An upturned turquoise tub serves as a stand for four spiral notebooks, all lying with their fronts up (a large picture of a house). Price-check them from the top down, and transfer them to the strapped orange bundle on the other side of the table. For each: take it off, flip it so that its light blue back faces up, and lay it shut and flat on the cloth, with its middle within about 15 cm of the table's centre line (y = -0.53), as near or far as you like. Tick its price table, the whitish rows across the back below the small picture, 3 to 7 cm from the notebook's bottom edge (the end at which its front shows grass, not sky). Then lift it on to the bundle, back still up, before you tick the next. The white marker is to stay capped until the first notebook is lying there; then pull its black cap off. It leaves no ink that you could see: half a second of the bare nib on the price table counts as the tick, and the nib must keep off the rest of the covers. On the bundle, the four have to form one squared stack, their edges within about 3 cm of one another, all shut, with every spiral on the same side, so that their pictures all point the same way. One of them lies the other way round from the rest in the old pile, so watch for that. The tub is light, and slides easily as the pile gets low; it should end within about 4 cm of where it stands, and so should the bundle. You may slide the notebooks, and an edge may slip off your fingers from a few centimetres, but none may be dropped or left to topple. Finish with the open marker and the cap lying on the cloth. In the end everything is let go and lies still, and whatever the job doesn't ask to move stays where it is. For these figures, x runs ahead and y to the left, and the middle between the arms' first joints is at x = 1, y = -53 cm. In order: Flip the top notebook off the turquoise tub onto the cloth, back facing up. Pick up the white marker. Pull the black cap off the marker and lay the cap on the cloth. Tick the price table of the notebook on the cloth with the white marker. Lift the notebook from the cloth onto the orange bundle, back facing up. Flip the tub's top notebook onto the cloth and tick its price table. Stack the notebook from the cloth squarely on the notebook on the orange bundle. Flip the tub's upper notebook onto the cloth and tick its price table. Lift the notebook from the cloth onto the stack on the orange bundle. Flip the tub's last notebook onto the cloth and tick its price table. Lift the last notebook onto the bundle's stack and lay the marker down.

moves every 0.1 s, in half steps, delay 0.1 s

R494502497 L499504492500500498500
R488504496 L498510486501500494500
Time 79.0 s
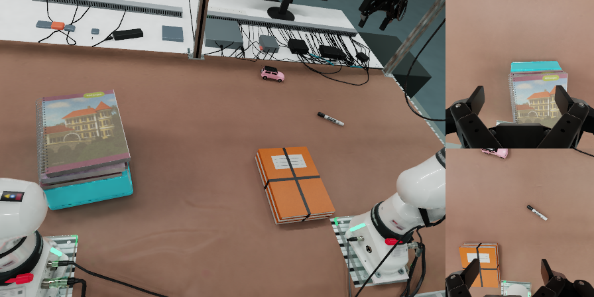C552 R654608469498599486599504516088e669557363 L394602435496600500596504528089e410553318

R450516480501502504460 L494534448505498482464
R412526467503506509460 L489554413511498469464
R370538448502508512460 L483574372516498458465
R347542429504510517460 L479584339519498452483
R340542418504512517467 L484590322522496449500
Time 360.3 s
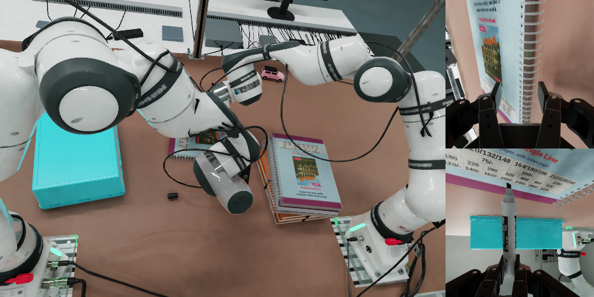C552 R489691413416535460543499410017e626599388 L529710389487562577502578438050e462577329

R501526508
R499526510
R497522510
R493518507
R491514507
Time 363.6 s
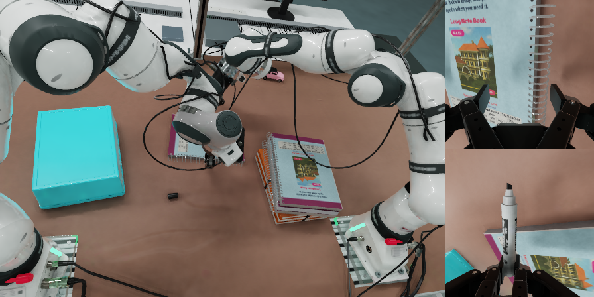C552 R519704447458588477590537478017e624598385 L526710398499593537500537407078e446572340

R564510560556466478490 L510538485482498499500
R547516527535480485490 L515546482488496500500
R535520507522490489490 L516550484490496501500
R525514498513496492490 L516546490492496501500
R517510496511498494490 L517542496492496499500
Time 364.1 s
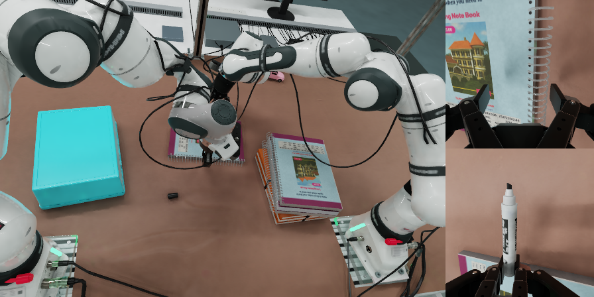C552 R525713453467594490594534500017e621598383 L525713397499595533499533405078e444573342

R512502498509500493490 L518538501494496499500
R508496499509500493490 L518534505496496499500
R506490499509500495490 L515532506496494499500
R506488499509500495490 L515528506
R508486499509500495490 L517526507
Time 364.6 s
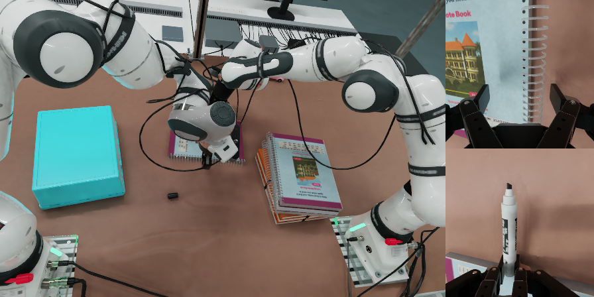C552 R526718452468594491595533501017e620599383 L525715397500595531500531405078e445574344

R508484499509502495490 L517526507
R508482499507502495490 L518526505
R508482499507502495490 L514524502
R508482499507502495490 L510520499
R508482499507502495490 L506510499
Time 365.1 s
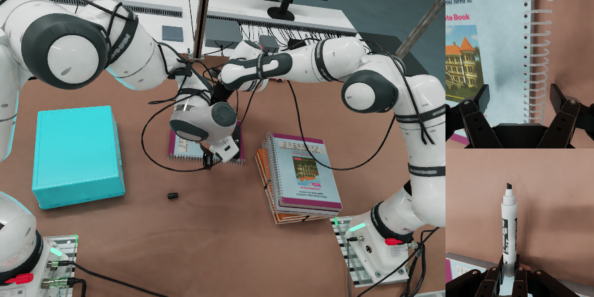C552 R526718452467594491594533501017e620599383 L527718397500595530500530405078e446576345

R508482499507502495490
R508482499507502495490 L498494500
R510482499507502495490 L494496497
R510482498505502495490 L492496499
R512482498 L494496499
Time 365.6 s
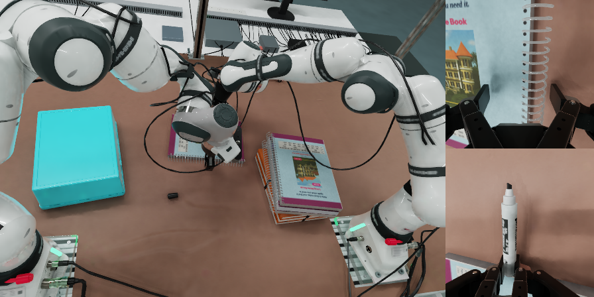C552 R526718451469595494595532502017e620598382 L528719398500595530502530405078e447578346

R508482499 L494494499
R506486501 L496494499
R504492501 L496494499
L496494499
L498494500
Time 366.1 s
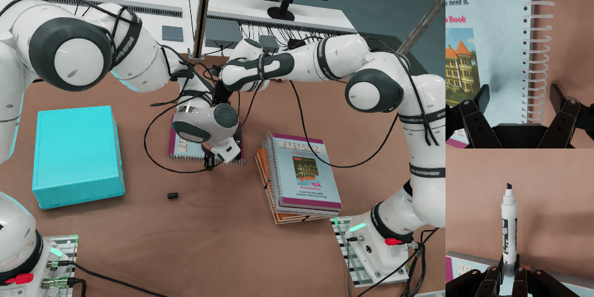C552 R527715451470595495595530501017e620596381 L528719398499595530502530405078e447578346

R498504500 L498494498
R496504501 L498494498
R496502501 L498494498
R496502501 L496496497
R496502501 L496496497
R496502501 L496498497
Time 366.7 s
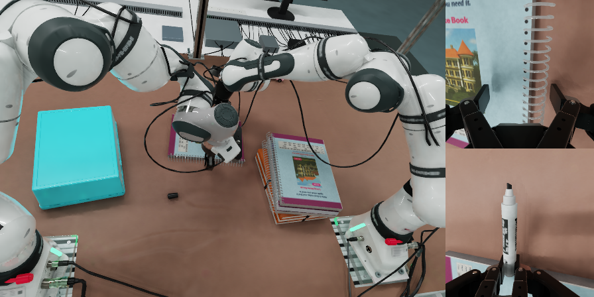C552 R527716451470595495595530501017e620596381 L528718398499595530502530405078e447578346

R496502501 L496500497
R496502501 L497502495
R496502501 L497502495
R495502503 L497502495
R495502503
R495502503
R495502503
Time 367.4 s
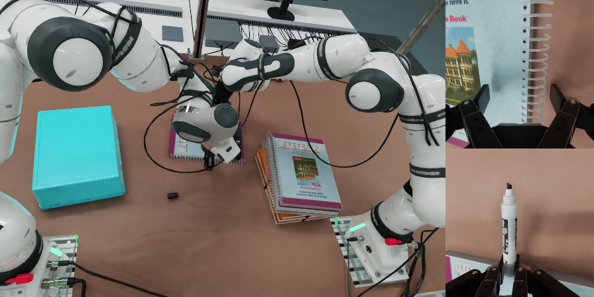C552 R527716451470595495595530501017e620596381 L527718397499595530502530405078e447577346

R495502503
R495502503
R498502502
hold
hold
hold
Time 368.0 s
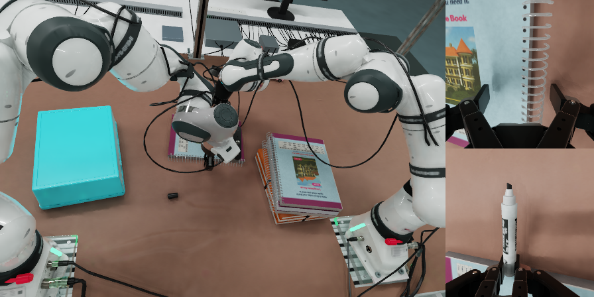C552 R527716451470595495595530501017e620596381 L527718397499595530502530405078e447577345

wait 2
L500502500
L500504500
L500506500
L502508502
L502510502
L502512502
L502514502
L504514503
L506516503
L506518503
L508518503
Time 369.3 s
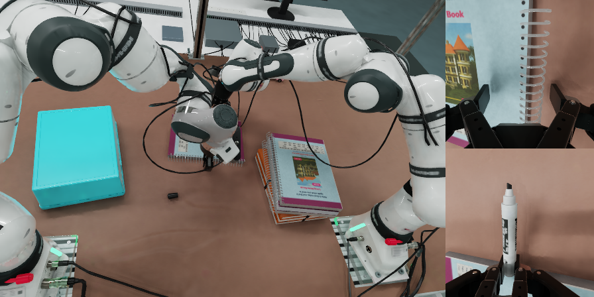C552 R527716451470595494595531501017e620597381 L526719397498595530503530405078e447577345

L500500500500500500500
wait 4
R500500498
R501502492 L500502500
R500502486
R501502480 L500504500
R504504474 L500504502
R506504473 L501504506
R506502471 L502504510
R508500463 L504504517
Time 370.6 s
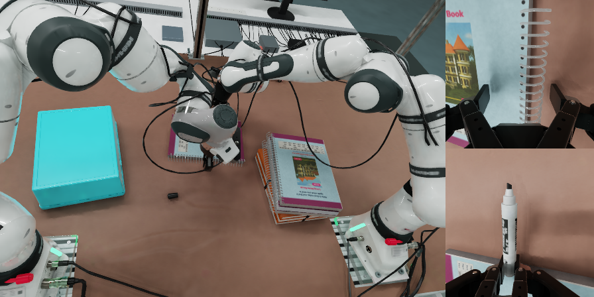C552 R526717450469595494595531501017e620596381 L526719397498595530503530405078e447577345

R509498455 L503504521500502498500
R508498447 L504504527
R509498437 L507504531
R508498432 L509504534
R508500430494500497490 L513504534502506498500
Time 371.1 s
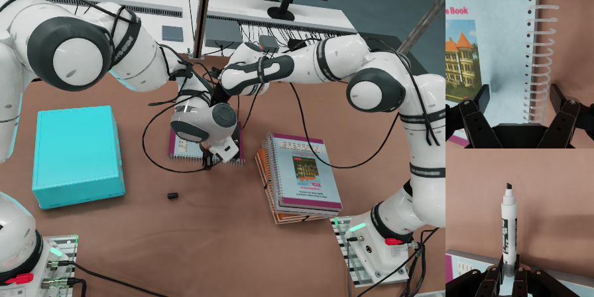C552 R526716449468595497595532502017e620595380 L526719398498595530504530405078e447577345

R508500434494500497490 L514504530502506498500
R508500434492498497490 L515504533502506498500
R508500434492498497490 L515504533502506498500
R508500434490498497490 L513504532502506498500
R508500434490498497490 L515504533502506498500
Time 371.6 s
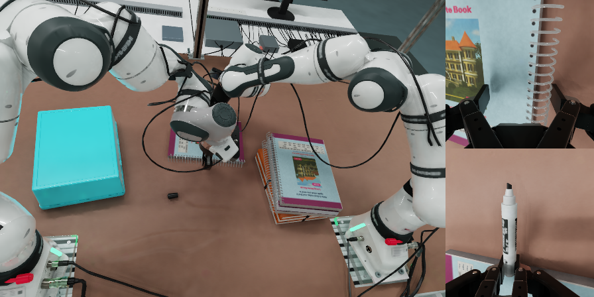C552 R526716449468595498595532502017e620594380 L526719398498595530504530405078e446577345

R508500434490498497490 L513504532502506498500
R508500434490498497490 L513504532502506498500
R508500434490498497490 L515504533502506498500
R508500434490498497490 L515504533502506498500
R508500434490498497490 L513504532502506498500
R508500434490498497490 L513502532502506498500
R508500434490498497490 L513500532
R508500434490498497490 L513488534503500496500
R508500434490498497490 L511476536501496494500
R508500434490498497490 L508462540501490494500
R508500434490498497490 L506448543503486492500
R507500436490498497490 L505436547505486491500
R507500436490498497490 L503428551508486487500
R507500438490498497490 L500430555508494475500
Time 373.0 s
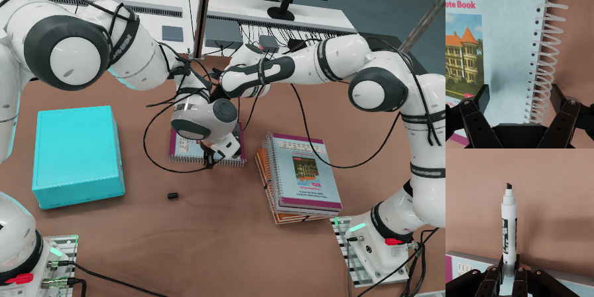C552 R526716449468595498595532502017e620594380 L526716398499596527511527404078e445576345

R507500438490498497490 L500434557508500461500
R505500438490498497490 L498444556507510451500
R505500438490498497490 L491454557510516447500
R505500438490498497490 L492460555517530464500
R505500436490498497490 L494462554523538483500
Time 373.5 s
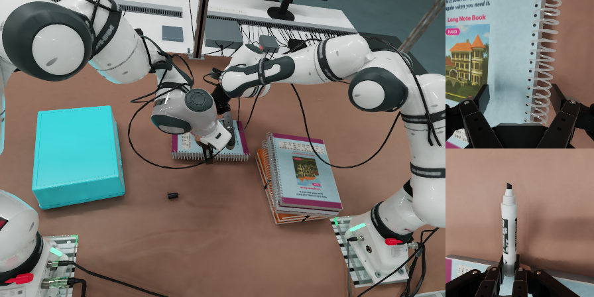C552 R526716449468595498595532502017e620594380 L529710398525593526513524404078e440572344

R505498438490498497490 L502462553530542504500
R505498438490498497490 L510458552534542519500
R507498438490498497490 L512458552531528535500
R507498438490498497490 L510460554527512549500
R507500438492498497490 L508460554525494552500
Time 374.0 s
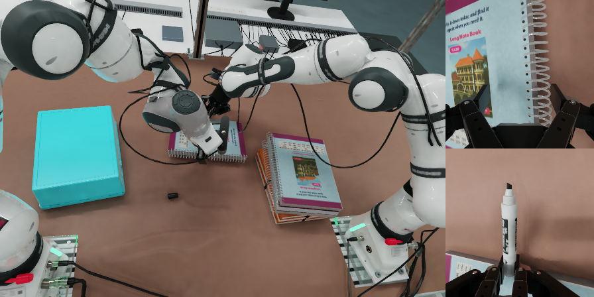C552 R526716448468595498595532502017e620594379 L527709398523593530492533406078e440571342

R507500438492498497490 L508458554521484548500
R507500438492498497490 L504460553520470525500
R507500440490498497490 L500464553520458503500
R507500440490498497490 L496470552519460481494
R507500442492498497490 L492470551521470471494
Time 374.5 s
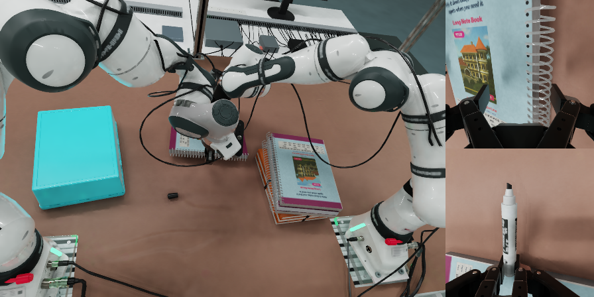C552 R526716448468595498595532502017e620594379 L527706398501592539505539408078e444570338

R507500442492498497490 L494468552524492459494
R505500442492498497490 L491462559527510452500
R505500442492498497490 L491460559529524458500
R505500442490498497490 L493458560531530470500
R505500442490498497490 L500458557537536493500
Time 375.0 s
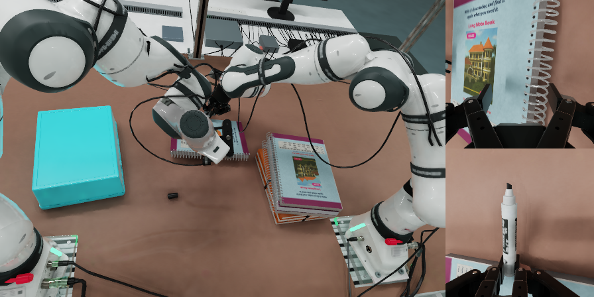C552 R526716448468595498595532502017e620594379 L527706397527585546512544411073e443568336

R507500442492498497490 L512456554545542511500
R507500442492498497490 L520454554545534525500
R506500444492498497490 L522456554546522533500
R506500444492498497490 L516458555542502543500
R506500444492498497490 L508458556539484548500
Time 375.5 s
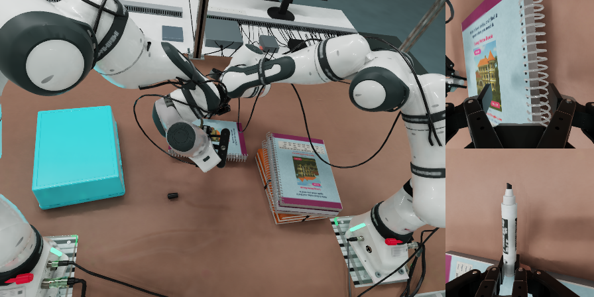C552 R526716448468595498595532502017e620594379 L528705397528580554493558419073e444567334

R506500444492498497490 L502456557537472540494
R506500444492498497490 L498456556536466528494
R506500444492498497490 L496460554534464503494
R506500444492498497490 L495462558533462483500
R506500444492498497490 L498470556531474468500
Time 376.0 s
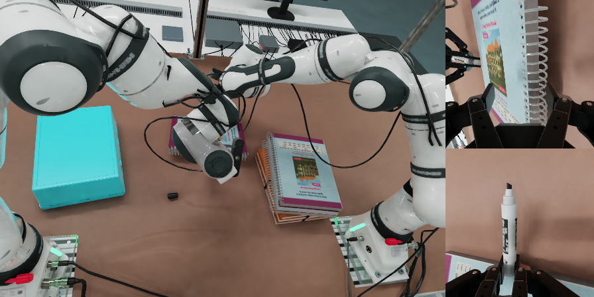C552 R526716448468595498595532502017e620594379 L526702396501571570501570429067e451567327

R506500444492498497490 L500474555534490463500
R506500444492498497490 L502474555538514463500
R506500444492498497490 L502470557540530465500
R506500444492498497490 L504466557543536482500
R506500444492498497490 L504460555545536497500
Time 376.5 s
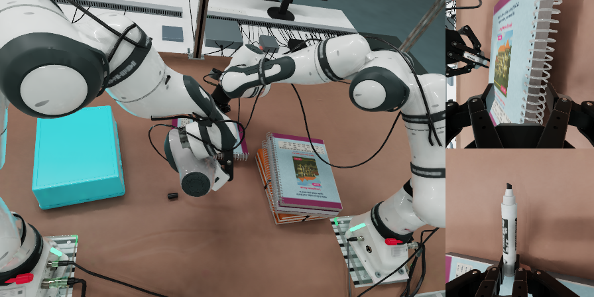C552 R526716448468595498595532502017e621594379 L527704396522558578513578439067e452567326

R506500444492498497490 L510454554550528516500
R506500444492498497490 L514454553555522526500
R506500444492498497490 L517462551552502528500
R506500444490498497490 L515474549547484527500
R507500442490498497490 L511490548539464520500
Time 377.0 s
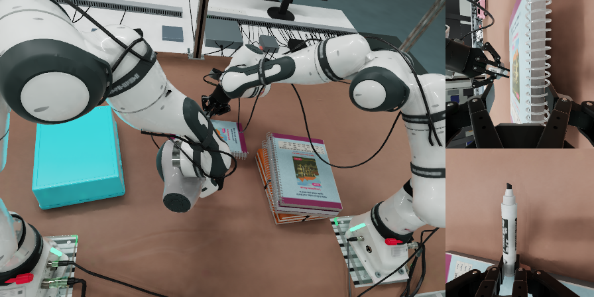C552 R526716448468595498595532502017e621593379 L526699397525542587499590457067e454568325

R507500442490498497490 L514500544532454515500
R506500444490498497490 L520508543525462512500
R506500444490498497490 L524512542517472509500
R506500444490498497490 L524510542511484508500
R506500444492498497490 L522502540509490505500
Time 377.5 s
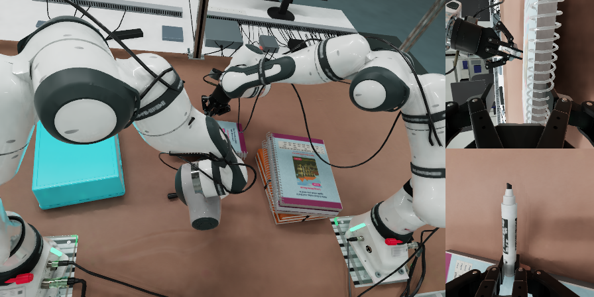C552 R526716448468595498595532502017e621593379 L525700398502530596502596470067e464575324

R506500444492498497490 L523494538509494505460
R506500446492498497490 L521488535509496505460
R506500446492498497490 L521488534507498505460
R506500446492498497490 L520492529505498505460
R506500448492500497490 L517498523504498503470
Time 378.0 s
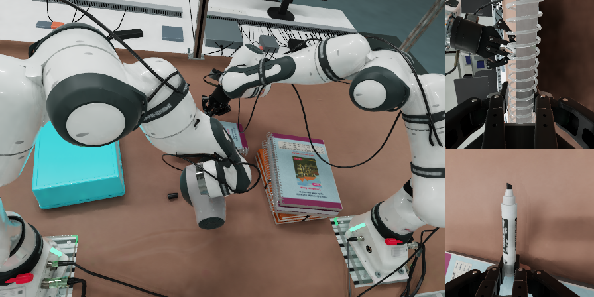C552 R526716446468595497595532502017e621593379 L526699401499527596501596473026e466578325

R505500456492500497490 L510502514502500500475e505512509
R504500462492500497490 L507496519504500501478
R503500464494500499490 L507488523504500499479
R503500466494502499490 L506484525504498499480
R503500466494502499490 L506484525504498499480
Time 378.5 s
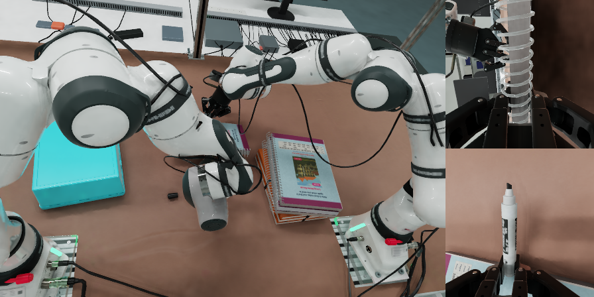C552 R527716445469595497595531502017e621592379 L527701400499528596500596472021e467579326

R503500466494502499490 L504484525
R501500466494502499490 L504484525
R501500466494502499490 L504484525
R501500466494502499490 L504484525
R501500466494502499490 L504484525
R501500466494502499490 L504484525
R501500466494502499490 L504484525
R501500466494502499490 L504484525
R501500466494502499490 L504484525
R501500466494502499490 L504484525
R501500466494502499490 L504484525
R501500466494502499490 L504484525
R502498470494502499490 L504484525
R502496476494502499490 L504484525
R502488498494502499490 L504484525
R501480522494502499490 L504484525
R518460543494500499490 L504478525
R533442564 L503472523502500500490
R568416573 L500440516494500499490
R602398578 L499410508486502500490
R628388580 L503370496478502499490
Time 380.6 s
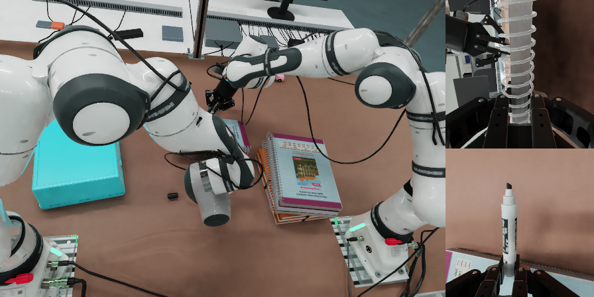C552 R532707451469595493595531501017e626588379 L526700403496531595500595469020e463576326

R647384572 L506332487476504496490
R652386563 L505308479477506494490
R653388559 L496304471477508494490
R652392555502506498490 L489312466476508496490
R652394553501510496490 L483324463476508496490
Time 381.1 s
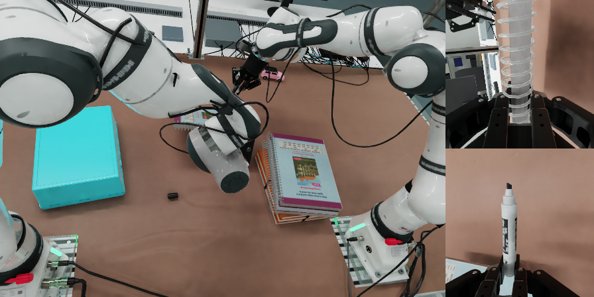C552 R557685462470595493595530500017e639574377 L529674404495549587501587451020e449563319

R654400549500522488490 L485346465480508497490
R659404546499532482490 L488364470482508495490
R661408544495544477490 L492402473490508497490
R662408542496550475490 L496436475497508495490
R661408544494552473490 L497462477501508496490
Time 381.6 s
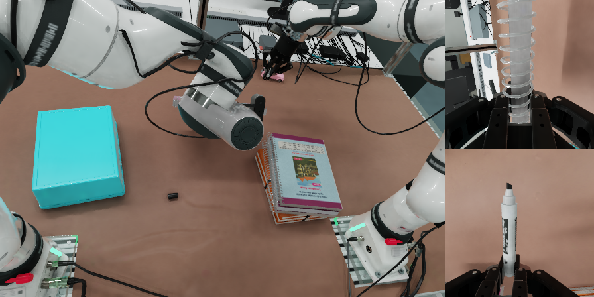C552 R585666468479597493596519480017e650565370 L528653403495559580502580441020e436555310

R661408546494554473490 L499476478503508496490
R653410547496552475490 L501476480503508496490
R644410554498550475490 L503472482503508496490
R606432550499538482490 L504468484503508496490
R572452547502526486490 L502466486505506497490
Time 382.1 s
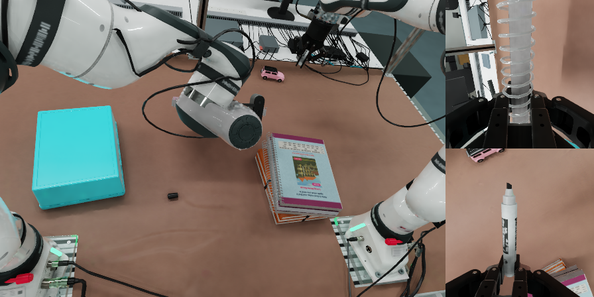C552 R612650470492599491587502450017e656560366 L528654401497560580501580440020e434554308

R538476542503514490490 L498470490505504497490
R521490537505508493490 L495480493
R515494537505504495490 L496492497
R513494536505504497490
R512494538505504497490 L501508504
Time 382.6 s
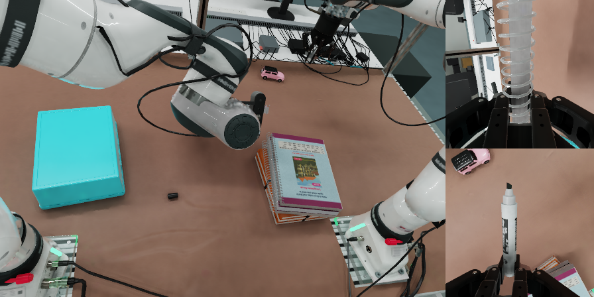C552 R616647471494599490584500446017e657560366 L527649399499559581501581441020e432553306

R512494538507504497490 L505508505
R511496536505502497490 L507506505
R506500529 L509504505
R501504522 L509502505
R500506512 L509502505
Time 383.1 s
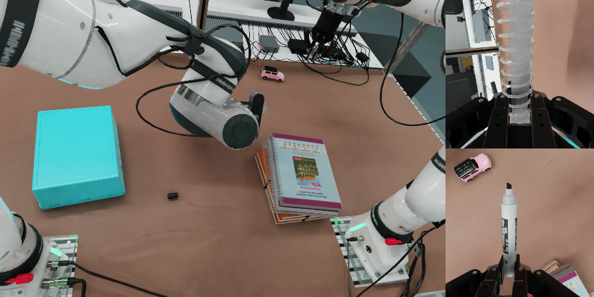C552 R617646475495600492583500445017e657561367 L526650399499559581501581441020e431553306

R499504504 L509502505
L509502505
R503496494 L509502505
R503494494 L509502505
R503494494 L507500505
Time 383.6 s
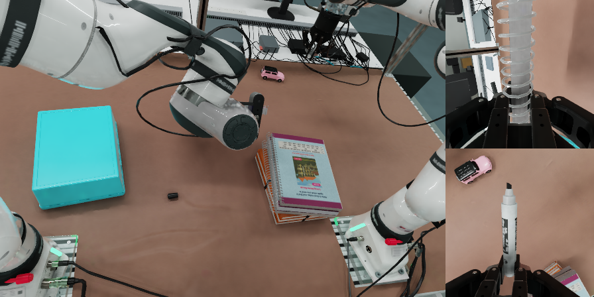C552 R617647476496600492583499445017e656562369 L527650399499559581501581441020e432553306

R501496494 L506500503
R501496494
R501496494
R501496494
R501496494
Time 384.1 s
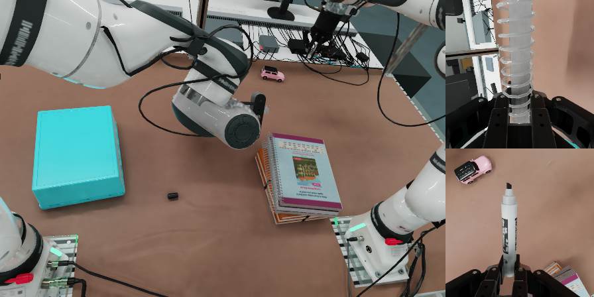C552 R617647476495600492583499445017e656562369 L528651400499559581501581441020e433553307

R501498494
R501498494
R501502496
R501504496
R501504496
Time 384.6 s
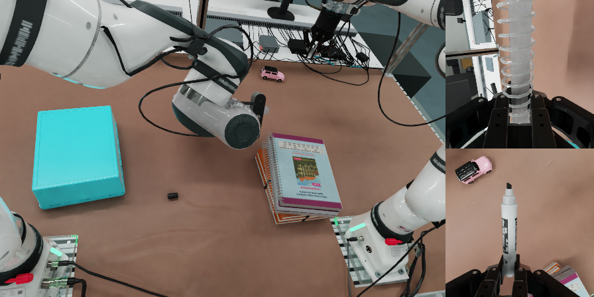C552 R617646476495600492583500445017e656562368 L528651400499559581501581441020e433553307

R501504496
R501504496
hold
hold
hold
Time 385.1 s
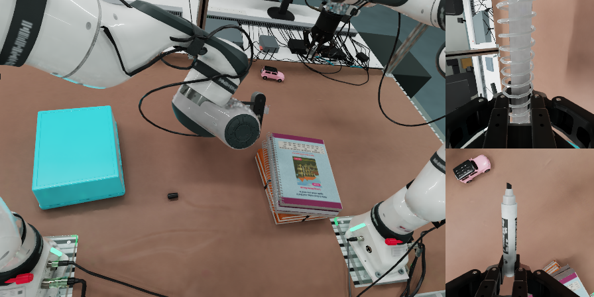C552 R617647475495600492583499445017e656562368 L528651400499559581501581441020e433553307

hold
R497500504
R497500504
R497500504
hold
hold
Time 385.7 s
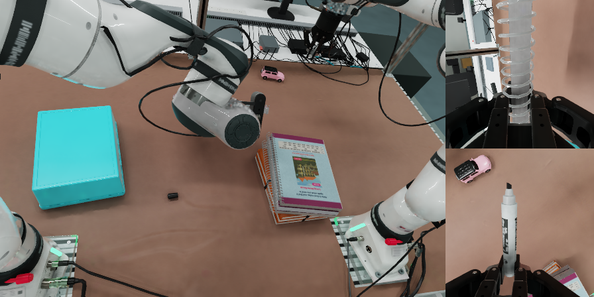C552 R617647475495600492584500445017e656561368 L528651400499559581501581441020e432553307

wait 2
R498510500 L502496498498502502490
R498520500 L509494497496506501490
R500564500498500502490 L533478495487522506490
R500604500495500503490 L558464490478536509490
R500646500493500505490 L583446488470552512490
R495672503491502507490 L594430492464558513490
R491686507489502508490 L600422495462562512490
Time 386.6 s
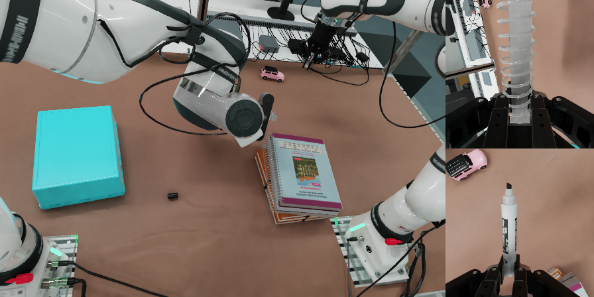C552 R618660474496600492584499446017e655563370 L536648397509567574486574435020e432553307

R490690511488504510490 L604420497462564511490
R490682513488504510490 L607422498464566509490
R490672513488504510490 L613426499465566507490
R490640515491504509490 L626440498470566500490
R488614514495504509490 L636456496476566496490
